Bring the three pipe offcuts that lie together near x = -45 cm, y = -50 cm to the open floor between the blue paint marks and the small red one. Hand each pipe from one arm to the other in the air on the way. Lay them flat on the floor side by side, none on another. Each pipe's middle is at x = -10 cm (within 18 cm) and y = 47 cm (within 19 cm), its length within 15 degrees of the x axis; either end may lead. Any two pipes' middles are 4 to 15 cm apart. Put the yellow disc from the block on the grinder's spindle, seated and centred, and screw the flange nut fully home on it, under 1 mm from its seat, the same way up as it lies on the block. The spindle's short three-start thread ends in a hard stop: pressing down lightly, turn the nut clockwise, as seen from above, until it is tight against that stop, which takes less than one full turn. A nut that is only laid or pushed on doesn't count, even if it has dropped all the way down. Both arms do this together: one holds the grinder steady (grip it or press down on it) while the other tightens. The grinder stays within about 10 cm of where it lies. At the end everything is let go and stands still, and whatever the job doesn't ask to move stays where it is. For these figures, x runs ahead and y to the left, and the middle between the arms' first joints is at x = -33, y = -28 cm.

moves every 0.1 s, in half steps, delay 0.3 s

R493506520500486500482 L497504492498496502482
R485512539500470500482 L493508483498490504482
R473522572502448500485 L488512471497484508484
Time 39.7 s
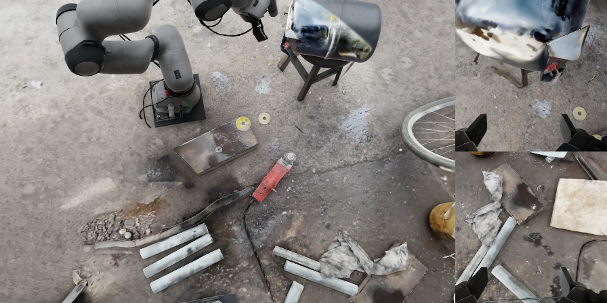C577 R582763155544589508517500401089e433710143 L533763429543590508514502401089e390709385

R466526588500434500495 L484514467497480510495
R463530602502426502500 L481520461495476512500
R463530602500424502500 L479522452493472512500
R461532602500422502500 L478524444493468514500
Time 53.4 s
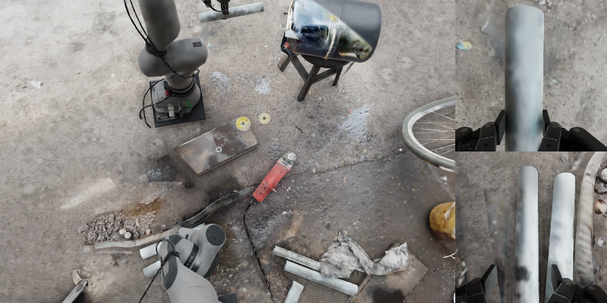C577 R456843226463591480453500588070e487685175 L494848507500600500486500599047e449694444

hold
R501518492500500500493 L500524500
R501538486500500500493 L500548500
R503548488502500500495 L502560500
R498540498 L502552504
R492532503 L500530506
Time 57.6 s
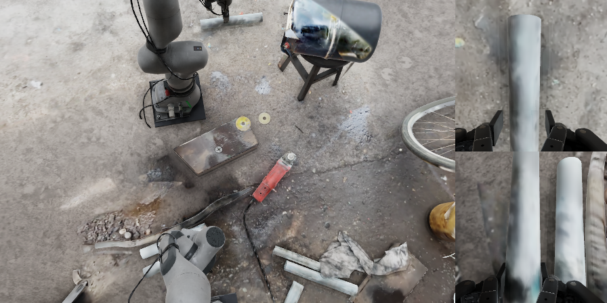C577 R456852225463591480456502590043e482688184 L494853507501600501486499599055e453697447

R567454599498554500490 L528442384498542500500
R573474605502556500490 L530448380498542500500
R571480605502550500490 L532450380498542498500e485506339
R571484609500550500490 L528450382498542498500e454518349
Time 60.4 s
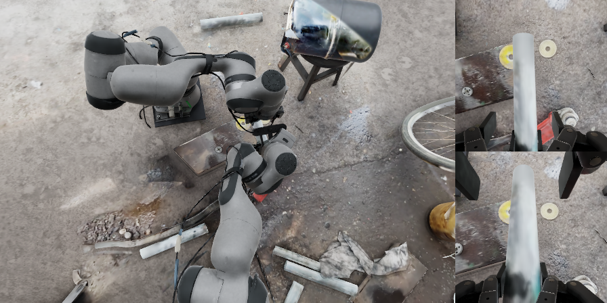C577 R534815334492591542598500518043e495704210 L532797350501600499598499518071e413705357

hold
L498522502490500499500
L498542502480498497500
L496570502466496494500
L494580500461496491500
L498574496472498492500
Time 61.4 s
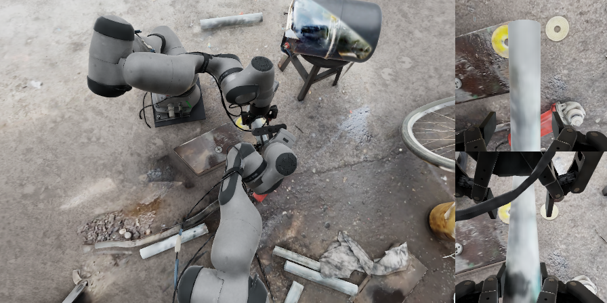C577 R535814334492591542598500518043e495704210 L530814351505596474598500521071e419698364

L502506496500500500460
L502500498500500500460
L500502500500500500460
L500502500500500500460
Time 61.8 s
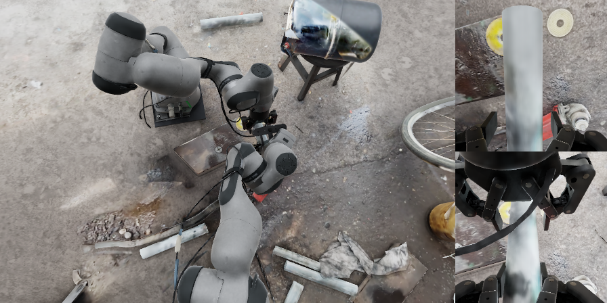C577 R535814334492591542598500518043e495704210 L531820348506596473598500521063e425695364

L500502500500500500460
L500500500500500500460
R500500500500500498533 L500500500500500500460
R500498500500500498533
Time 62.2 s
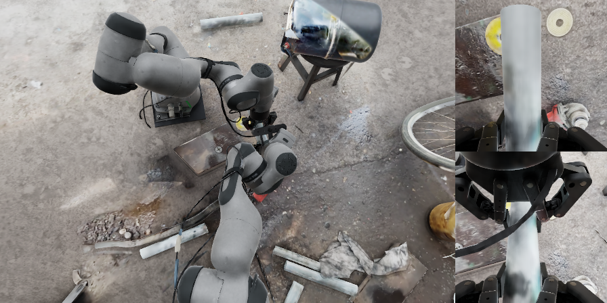C577 R534814334492591542598500518043e495704210 L531820348506596473598500521043e425695364

R503482486500500500533
R504470468498500500525 L502498498
R504448442498500500515 L500492522504500500490
R493436425498500500505 L495488548508500501490
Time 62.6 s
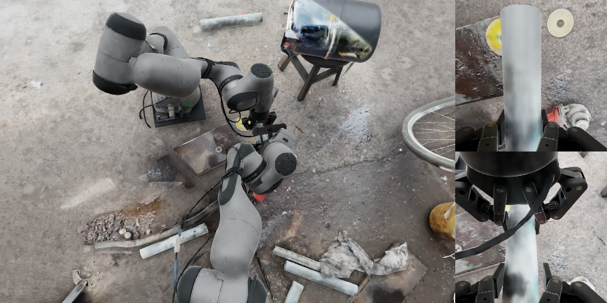C577 R535813334493590542598500518055e495703209 L531821348505596473598500520043e425695364

R462468409498478500495 L486480587516500503490
R438504404498456498495 L479476605520500505490
R424540413498450500500 L476472621524500506490
R419546420500452500500 L477474625524500506490
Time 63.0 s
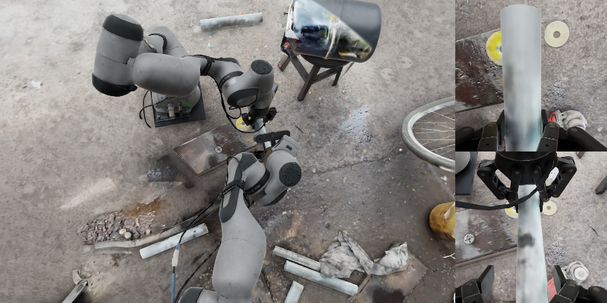C577 R534802322491590542598500521075e496694198 L530820356505597477598500521043e423697363

R417546422500452500500 L475478625520496505490
R417546420500452500500 L473484626518494505490
R419544420500454502500 L471492628510480503490
R419544422500454502500 L469496624504464502490
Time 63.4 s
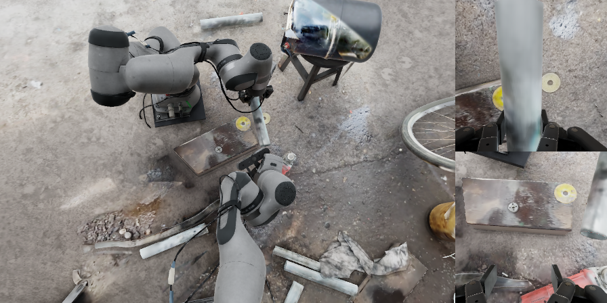C577 R517808304477591535584500555070e497688186 L526815381502600494598500522043e418702358

R419544420500452500500 L465502624500462502490e552502470
R419544420500454500500 L467504624500462500490e570492477
R419544420500454500500 L469514624500462500490
R419546420500452500500 L468522622500464500490
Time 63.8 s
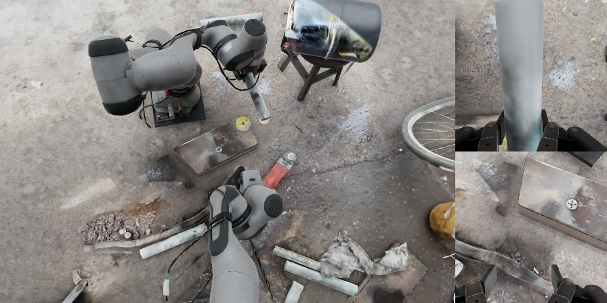C577 R500817287466591524558500581070e496686180 L520814408500600500591500540043e423704353

R419544422500454500500 L470534616500458500490
R419544422500454500500 L470538618500452500490
R419544422502454500500 L470548612500448502490
R419544422500454500500 L474552612500446502490
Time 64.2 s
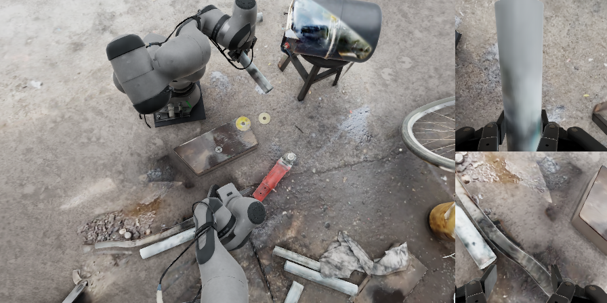C577 R482826270459591510525500597070e494686178 L513818434501600500575500566043e441699354

R423546423500454500500 L472558610502448502490
R425546427500456500500 L472562608502448502490
R440538442500466498500 L473564606500448502490
R455530455500472498500 L475564607500450500490
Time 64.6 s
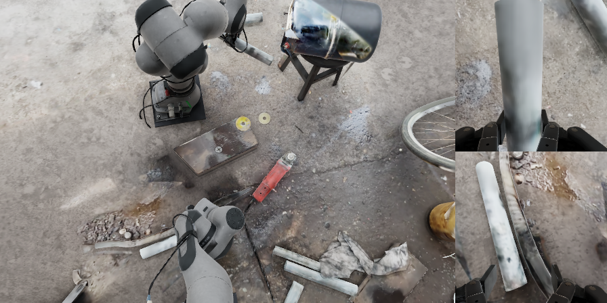C577 R464835253458590495489500599070e490686179 L506828458501600499542500591043e462688377

R474518474500482500500 L477558599500454500490
R489512485500492500500 L479556595502452500490e378538696
R498506496 L484548585504458498490e405542654
R498504496 L477548571502466500490e436540618
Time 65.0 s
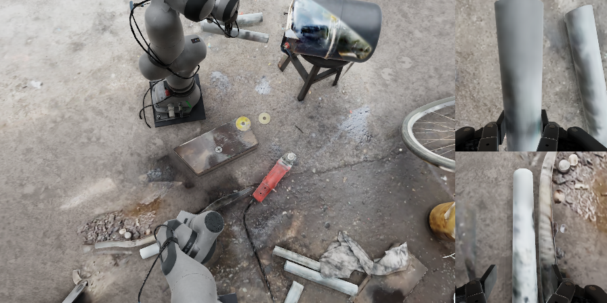C577 R452842241460591485465500594070e486687181 L499840477500600499509501600043e463685413

R500504498 L483536537500482500490e469528568
L499508508
L508486497
L500494496
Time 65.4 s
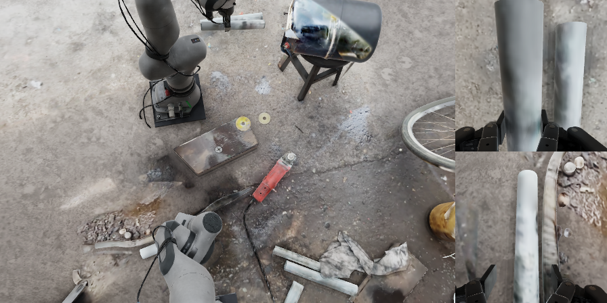C577 R451843240461591484463500593070e485687182 L496847489501600499487501599043e449690435

hold
hold
L502498502
hold
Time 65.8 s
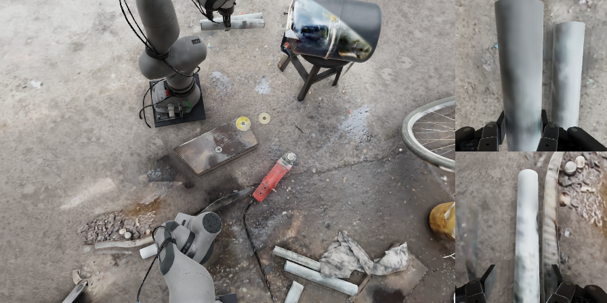C577 R451843240461591484463500593070e485687182 L496848490500600499486501599043e449691437

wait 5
R500518494500500500493 L500524498
R501536488500498500493 L500548498
R499544488500498500495 L504562498
R496536496 L504556502e529532548
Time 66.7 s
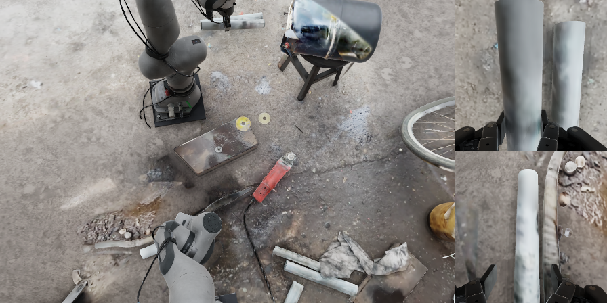C577 R451843240461591484463500593070e485688183 L496848490500600500486500599043e449692439

R494528502 L500534506e541516521
R496532500 L504520500
R498526500 L500518500
R498516502 L494520504
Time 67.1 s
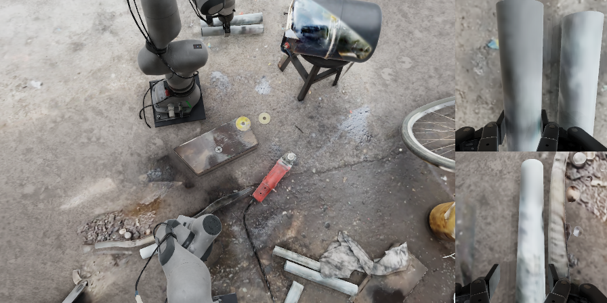C577 R451851238461591484462500592064e483691190 L496859490501600499486501599043e451697448

R498506502 L498516502500500500514e526508506
R498508500 L500508500500500500509e530500496
R501506492 L502502498500500500509
R505502486 L496502498
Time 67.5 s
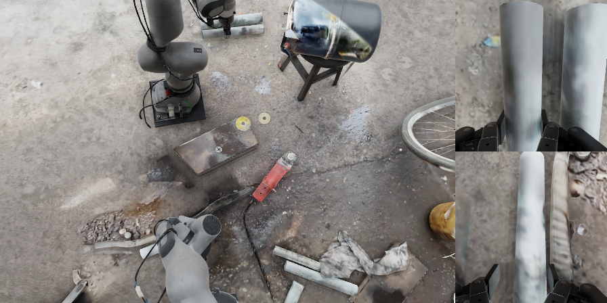C577 R450856238461591484462500592064e482693194 L497862490500600499486501599043e455699450

R507498484 L490504499
R507498482 L494504498
R509500481 L498504496e518500495
R509500481e514496495 L498504500e521500493
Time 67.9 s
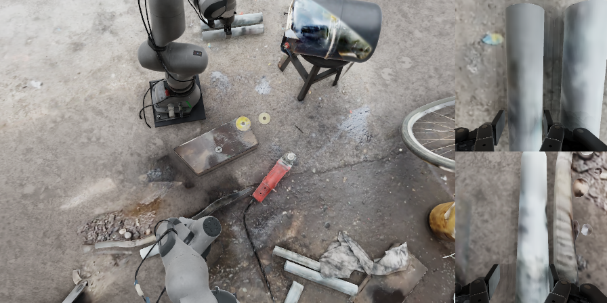C577 R450857236461591484462500592064e482694195 L497862490500600500486500599052e459698449

R507498486e512496497
R504500494
R495498510 L496498502
R491498519 L500500498
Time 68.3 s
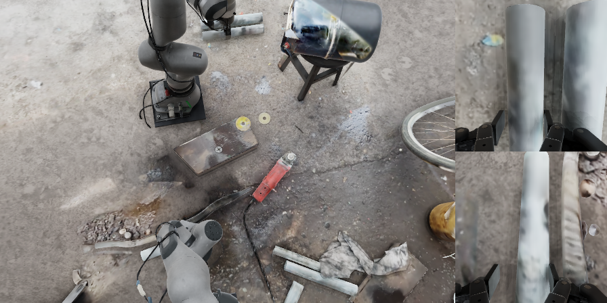C577 R452857233460590484462500593064e483693194 L497863489501600499486501599052e461698448

R495500514
hold
hold
hold
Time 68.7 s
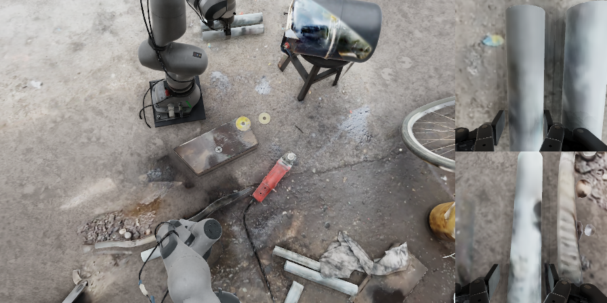C577 R451857235461591484462499593064e483693195 L497863489500600499486501599052e461698448

hold
hold
hold
hold
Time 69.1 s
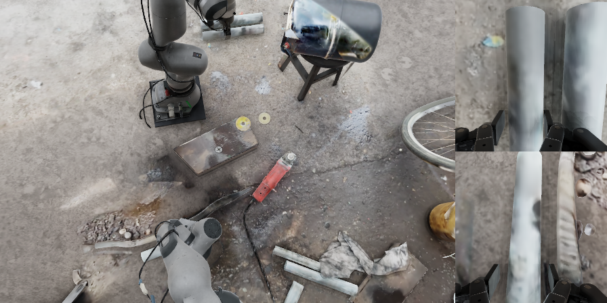C577 R451857235461591484462500592064e483693195 L496863489500600499486501599052e461698448

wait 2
R500506496500504500500
R501514492500506500500
R498520494
R496524500
R496514504500500500460
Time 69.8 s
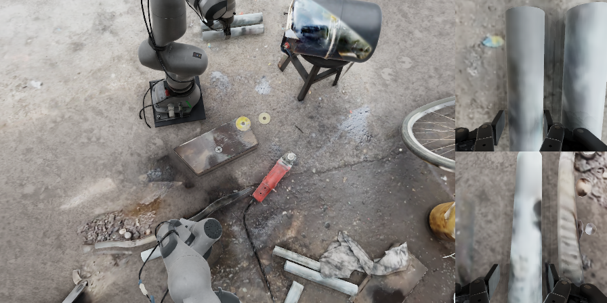C577 R451857235461590484463500593064e483693195 L496863490500600499486501599052e461698448

R498508504500500500460
R500502502502500500460
R500502500502500500460e512502505
R500502498500500500460e512502505
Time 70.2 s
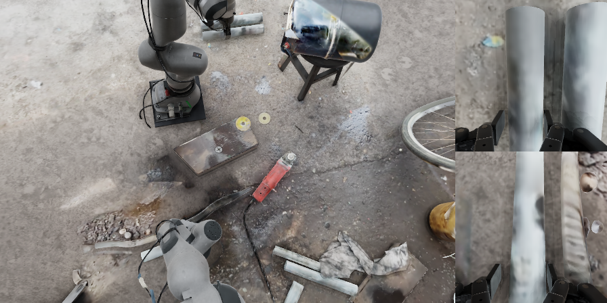C577 R451861234461591484464501593056e483695198 L496863490500600499486501599052e461698448

R500502500500500500460
R500502500500500500460
R502478504 L502474500
R505454508 L502450500
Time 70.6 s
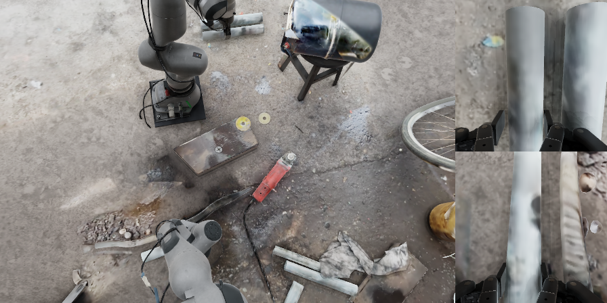C577 R451861234460591485464500593043e484695198 L496863490500600499486501599052e461698447

R511410517 L499408490
R515386521 L499388482
R532386536498504500490 L510390447500520502519
R546398553498508500490 L522404419498540502519
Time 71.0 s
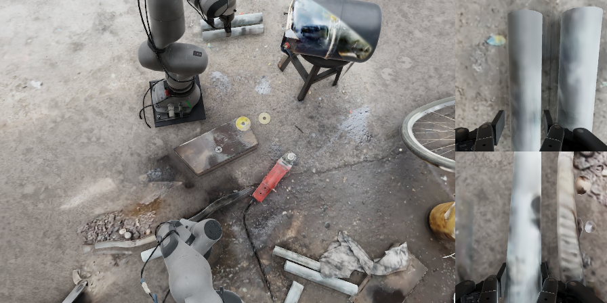C577 R452855236461591485464500593043e485692193 L497856490501600500486500599052e460694440

R569430577498532500490 L531424394498550500517
R576450589500554500490 L532430392498554498507
R580472594502554498490 L532436388500552500500e448512346
R576478595500550500490 L530438390498552500500e423524362
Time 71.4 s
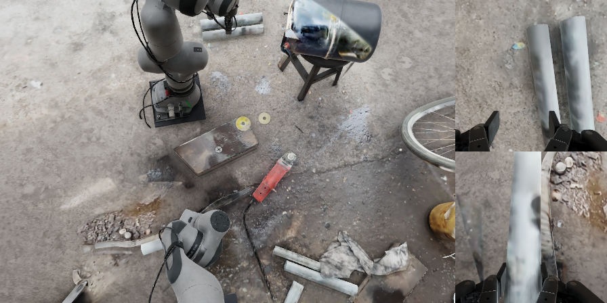C577 R459833245459590488472500596043e490685175 L500834478500600500507500600068e459684408

R579482602500550500490 L530440390498552500500
R583482602502550500490 L528440390498552500500
R579480600502550500490 L528446386500548500500
R575478599500548500490 L528450384500544500500
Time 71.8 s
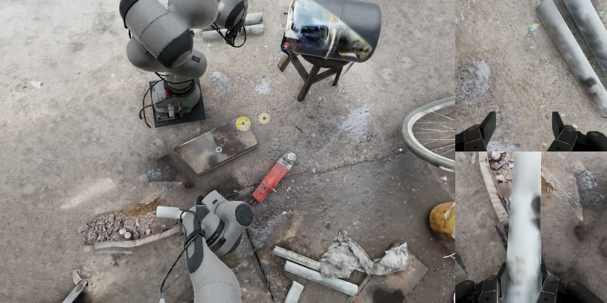C577 R476827265458591505512501599043e493685176 L508821454500600500547500588071e449687376

R581480602500548500490 L526458384500538500500
R583480602502550500490 L526460382500534502500
R581480600502550500490 L528464380500532502500
R579478600502550500490 L530464380500532502500
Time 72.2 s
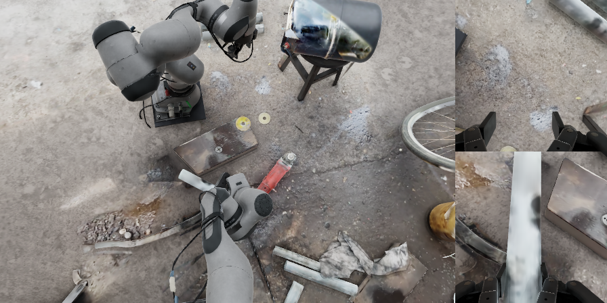C577 R494823286463591520548501588043e496688184 L514809430501600500576499565071e428697360

R581480600500550500490 L528468382500534502500
R585480600500550498490e523528548 L526470382502534502500
R581480600500548498490e523532548 L526478380502526502500e487502509
R581478600500548500490 L527484376500518502500
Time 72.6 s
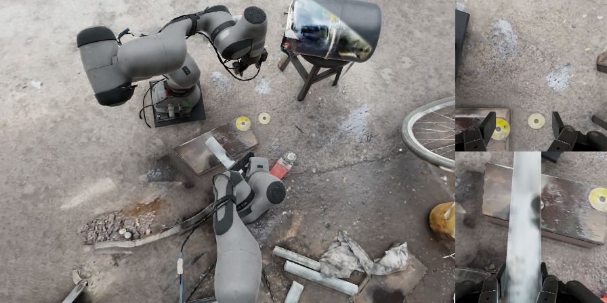C577 R511819306473591533578500563043e499692194 L521801403501600499591500542071e413703360

R566480583500540500490 L526494378500512502500
R554484566502532500490 L525498375500508502500
R531488538502520500490 L522504387502506502500
R523490522502510500490 L521504401502506500500
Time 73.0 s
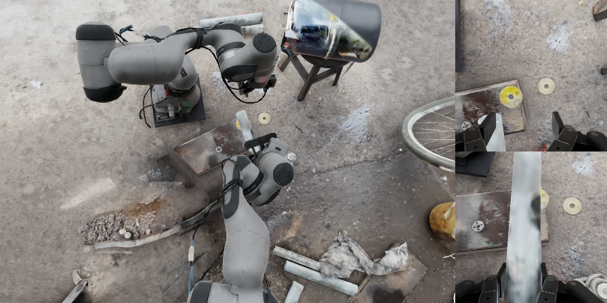C577 R528816326487591540595500531043e502699204 L527797377501600499597499524071e410704363

R509494509 L515504435
R504494504 L511504459500502502500
R504494504 L505502488
R504494504 L504502496
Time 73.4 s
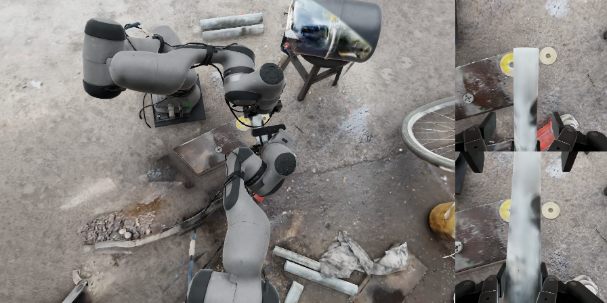C577 R534815333492591541598500519043e501703209 L530796356501600500598500518071e413701364

R506494502
R504496502
R504496502
hold
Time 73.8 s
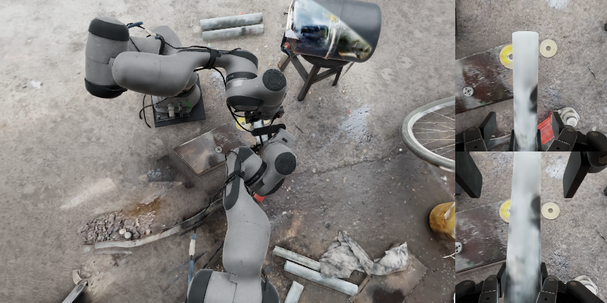C577 R534815333492591541598500519043e502703209 L532797350500600499599500517071e416700364

hold
hold
hold
hold
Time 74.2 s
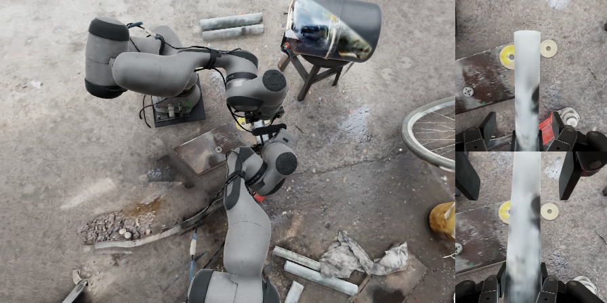C577 R535815334492591542598500518043e502703209 L532797350500600499599500517071e416700364

hold
L500524502
L502548502
L504570500
L504572498
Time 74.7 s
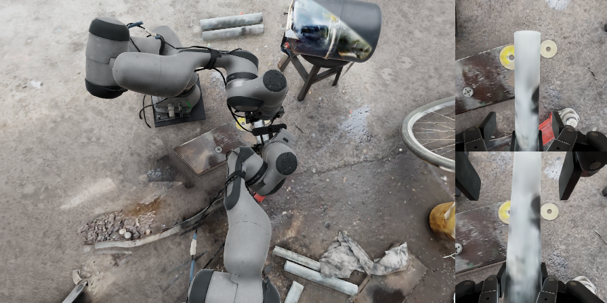C577 R535814334492591542598500518043e502703209 L532797350500600500599500517071e417699364

L502558498
L502544500
L502520500500500498460
L500508500500500498460
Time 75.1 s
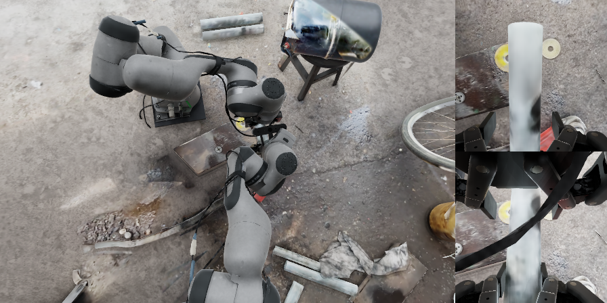C577 R535814334492591542598500518043e502703209 L532811350499600500598501517071e422697363

L500500500500500500460
L498500500500500500460
L498500500500500500460
L500500500500500500460
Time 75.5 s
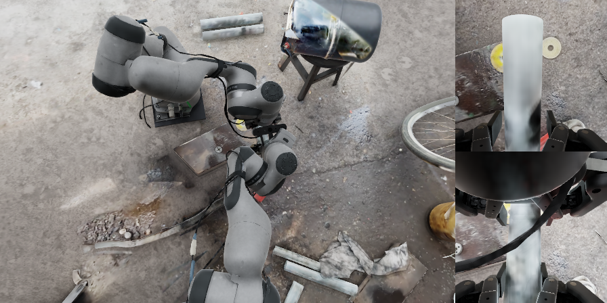C577 R535814334492591542598500518043e502703209 L532815350500600500599500517053e425696363

L500500500500500500460
R498500500498500500533 L500500500500500500460
R498498500498500500533
R501490492500500500533
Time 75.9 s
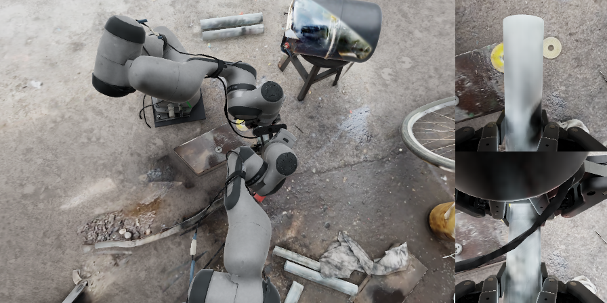C577 R535814334492591542598500518043e502703209 L532815350500600500599500517043e425696363

R503486482500500500525
R506474472498500500515 L496496524
R504466470498500500506 L491494547
R505462454 L482492587500498500490
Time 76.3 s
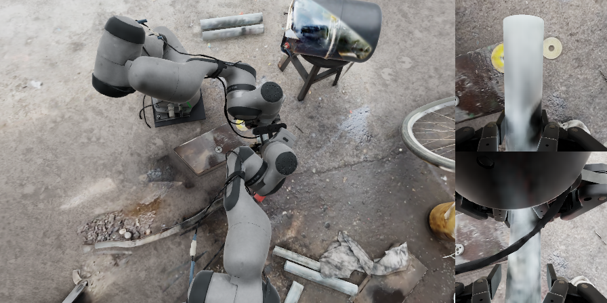C577 R535813333492591542598500518065e502702207 L532815350500600500599500517043e424696363

R506466442 L477492603
R504494436500512500500 L474492620500496500490
R500520436502524500500 L472492622
R498550442504534496500 L471494624500494500490
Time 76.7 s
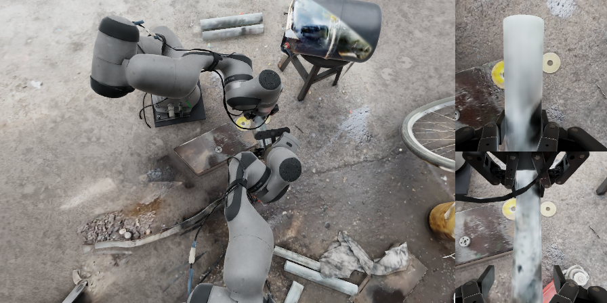C577 R536805326492591542598500518075e501696200 L530814363500600500598500518043e421698363

R494558445504536496500 L471496624500488500490
R495560450502532498500 L469502626500474500490
R497560450502530498500 L467504624500464502490
R499560452504532498500 L467508624500462502490
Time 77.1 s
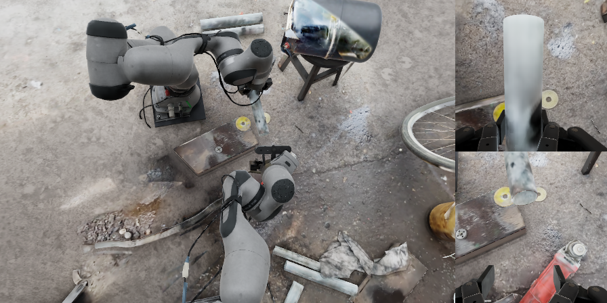C577 R536808315499590544600500502075e499692193 L525813386500600500598500522043e417700363

R495564452504532498500 L469510624500462500490e567488481
R495566452502530498500 L468524622500462500490e586474498
R497562454502530498500 L466534620500462502490
R497560454502530498500 L470544608500452502490
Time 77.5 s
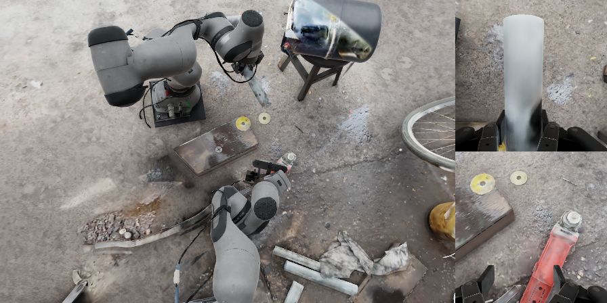C577 R535820304511589545598499478075e497692193 L518814413500600500589500546043e422700358

R495560454504530498500 L473548602500442500490
R497554460502526498500 L473558594500438500490
R498548464502522498500 L474566592500436502490
R498536474502518500500 L476576591500436502490
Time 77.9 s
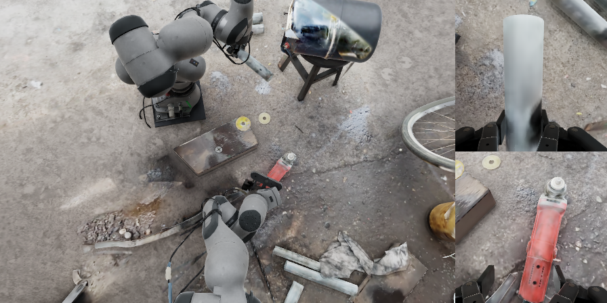C577 R534834292523588542589500454075e493696200 L510821441501600500564500577043e445692364

R498530478502514498500 L476578591500438502490
R501520486500510500500 L479572577500446500490
R501514492 L483562567502452500490
R500506498 L491540543502468502490
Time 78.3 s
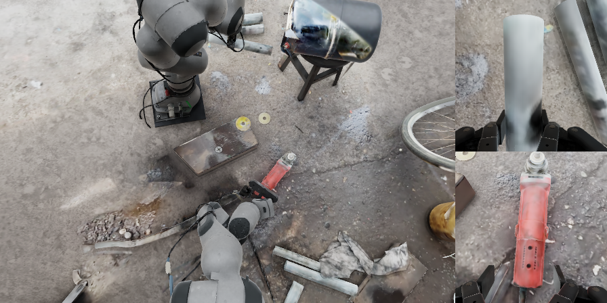C577 R533842286529587540581500442075e492700206 L505833458500600500525500597043e462685386

R502504498e488502503 L496528530502476502490e453516595
Re486502503 L501516518500486498490e470512558
R498504496 L504508504
R502502498 L504498494
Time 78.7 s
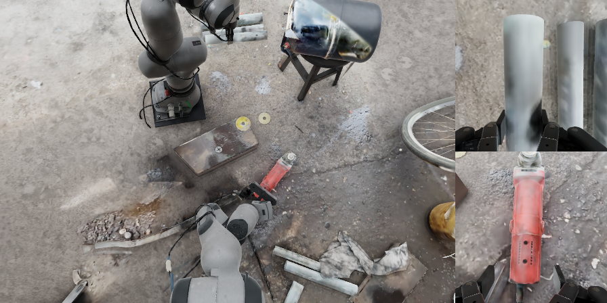C577 R534845284531587539579500438075e492701208 L500846472499600500489500599043e460685419

R504502498 L507498492
L504502496
L502502496
L504502498
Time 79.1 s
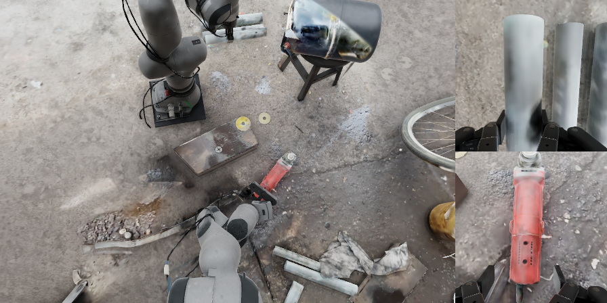C577 R534845284531587539579500438075e490701208 L500847474500600500485500599043e457686426

hold
hold
hold
hold
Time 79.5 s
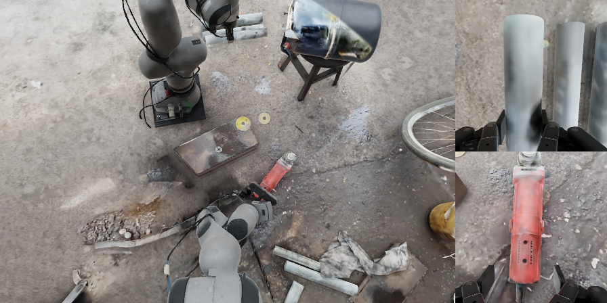C577 R533845284531587539579500438075e491701208 L500847473500600500485500599043e457686426

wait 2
R505522510500502498500 L500524500
R509544521500504498505 L500548500
R516560529 L500562500
R520556531 L498554506
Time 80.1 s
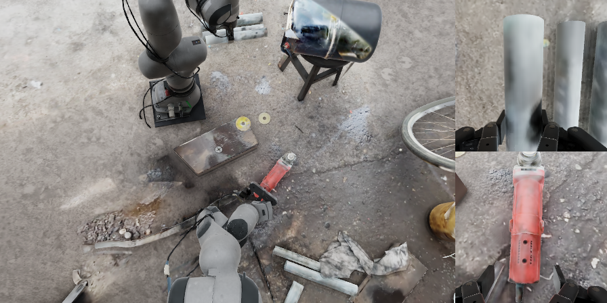C577 R534846284531587539578500438075e491703209 L500848473500600500486500599043e457687428

R520542525 L499528508e547514515
R513536521 L506516500
R503520512502500502460 L502514498
R500506506502500502460 L494516504
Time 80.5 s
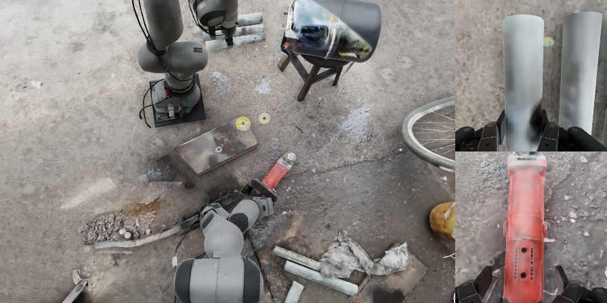C577 R537857289532587538577499437080e493711218 L499859473501600499485501599043e457694442

R500496500500500502460 L498512504500500500514
R498498500500500500460e490496497 L504504500500502500509
R496500500500500500460 L502498502502500500509e517496489
R498498500500500500460 Le515496489
